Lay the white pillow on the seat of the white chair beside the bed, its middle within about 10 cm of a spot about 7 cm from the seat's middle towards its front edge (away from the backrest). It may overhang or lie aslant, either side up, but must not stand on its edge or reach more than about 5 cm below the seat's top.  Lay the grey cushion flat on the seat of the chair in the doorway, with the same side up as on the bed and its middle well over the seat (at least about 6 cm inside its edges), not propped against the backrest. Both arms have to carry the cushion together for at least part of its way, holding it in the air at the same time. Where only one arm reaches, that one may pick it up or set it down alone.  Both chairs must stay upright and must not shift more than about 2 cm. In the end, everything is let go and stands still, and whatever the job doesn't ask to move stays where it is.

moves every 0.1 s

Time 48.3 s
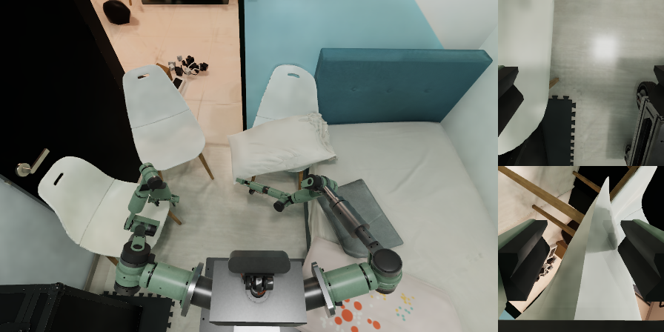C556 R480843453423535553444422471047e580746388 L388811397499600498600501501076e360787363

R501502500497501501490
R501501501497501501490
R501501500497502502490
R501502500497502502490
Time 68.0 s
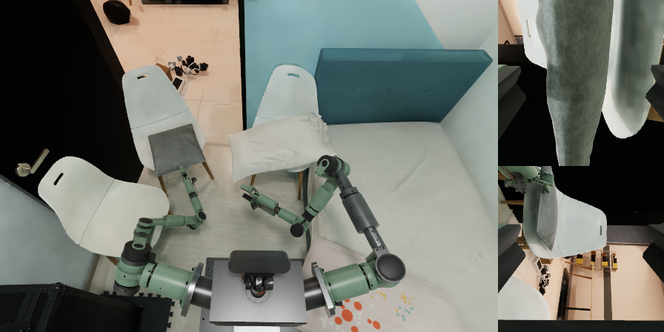C556 R484785406418507557494400504074e585716391 L393832469457497590499600503074e373792363

L502495494
hold
hold
hold
L497500506
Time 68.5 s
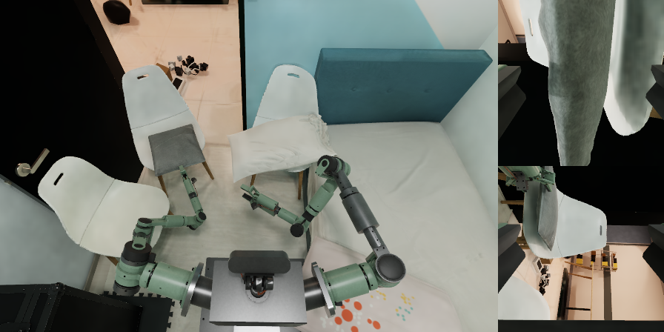C556 R484785406418507557494400504074e585716391 L393831468457497590499600503074e372791363

L495501512
L494502514
L494502514
L494501512
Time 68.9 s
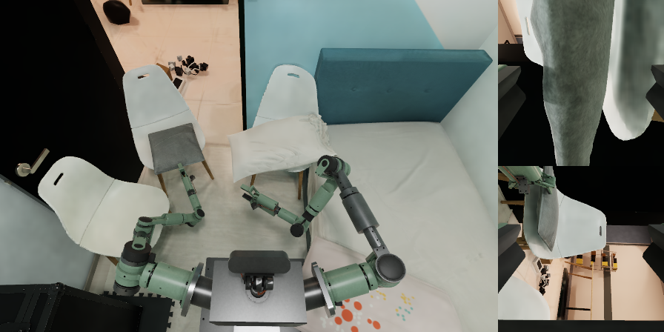C556 R484785406418507557494400504074e585716391 L390832473457497590498600503074e372791364

L495501511
L498501506
hold
hold
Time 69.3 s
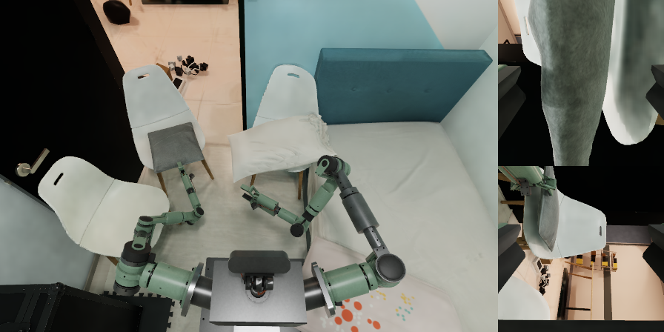C556 R484785406418507557494400504074e585716391 L388832476456497590498600503074e373790364

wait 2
L496500508
L492501516
L491501519
L491500519
